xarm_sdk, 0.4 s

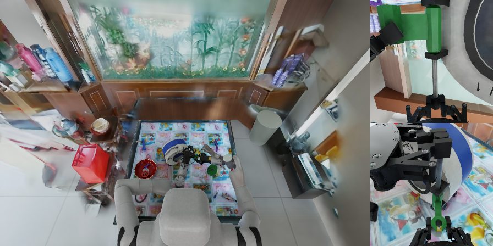R 520 -71 116, 35 80 -49, 91 -41 0, 24. L 537 -21 231, 97 -25 1, 25 97 0, 15. Camera -72 14 1237, 64 0 -77, 2 -100 1
right.set_servo_cartesian([519.5, -71.1, 116.5, -179.6, -60.5, 65.7])
right.set_gripper_position(291)
left.set_servo_cartesian([537.4, -20.6, 230.6, 13.5, 89.6, -1.2])
left.set_gripper_position(179)

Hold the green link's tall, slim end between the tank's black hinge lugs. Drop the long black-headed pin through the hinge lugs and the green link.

right.set_servo_cartesian([519.6, -70.7, 116.1, -179.7, -60.5, 65.8])
right.set_gripper_position(0)
left.set_servo_cartesian([537.8, -20.9, 218.8, 30.7, 89.6, 15.9])
left.set_gripper_position(0)
